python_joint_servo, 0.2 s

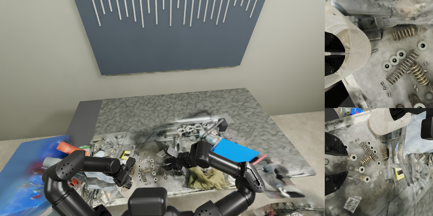R joints -84 -68 59 -135 -109 68 -8, 352 -88 224, 26 57 -78, 91 -42 0, 28. L joints 28 151 22 -136 162 28 29, 270 177 105, 0 0 -100, -42 -91 0, 4. Camera -83 -59 1214, 70 -3 -71, -6 -100 -2
right.servo_j([-1.469, -1.187, 1.037, -2.355, -1.896, 1.183, -0.136])
right.gripper.move(0.028)
left.servo_j([0.485, 2.641, 0.392, -2.380, 2.830, 0.495, 0.502])
left.gripper.move(0.004)

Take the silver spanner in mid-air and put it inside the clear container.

left.servo_j([0.495, 2.643, 0.390, -2.381, 2.825, 0.490, 0.502])
left.gripper.move(0.000)
